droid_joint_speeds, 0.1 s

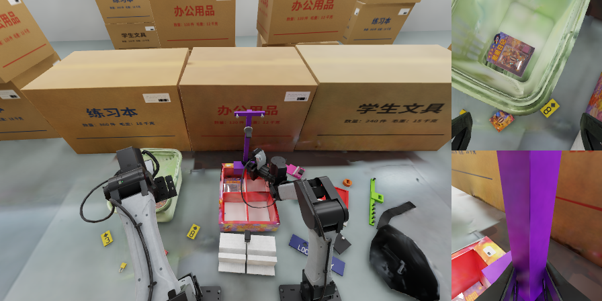R joints 10 118 57 49 -33 -6, 502 -18 128, 71 68 -16, 69 -72 1, 25. L joints 25 73 88 -78 1 2, 248 310 274, 42 16 -89, 37 -93 1, 98. Camera -71 69 822, 68 1 -73, -1 -100 -2

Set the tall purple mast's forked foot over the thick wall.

[-0.02, -0.13, -0.05, -0.13, -0.08, 0.06, 0.59, 0.00, 0.00, 0.00, 0.00, 0.00, 0.00, 0.00]
